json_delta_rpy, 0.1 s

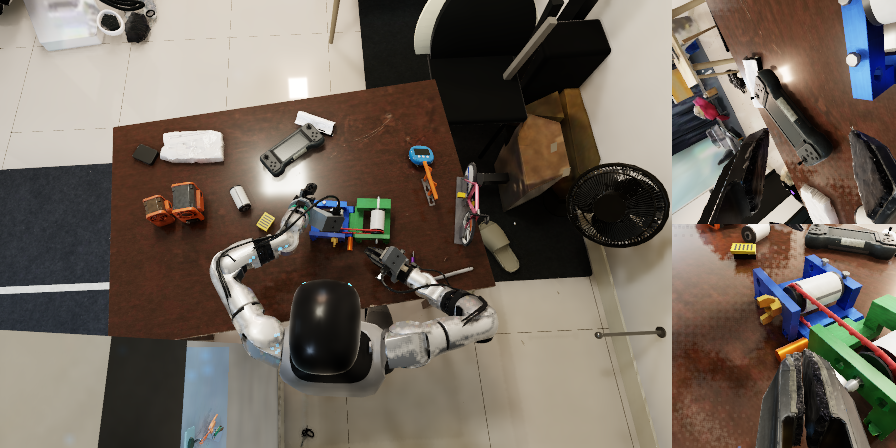R 248 -90 76, 57 78 -25, 81 -59 -1, 0. L 397 78 118, 72 -15 -67, -59 37 -72, 58. Camera 1 -12 1078, 31 2 -95, 1 -100 -1

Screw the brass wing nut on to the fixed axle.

{"right": {"position": {"x": -0.1, "y": 0.6, "z": -0.3}, "rotation": {"roll": 0.1, "pitch": -0.2, "yaw": -0.5}}, "left": {"position": {"x": 3.3, "y": 0.8, "z": 1.6}, "rotation": {"roll": -1.5, "pitch": 0.1, "yaw": 1.1}, "grip": 0.75}}
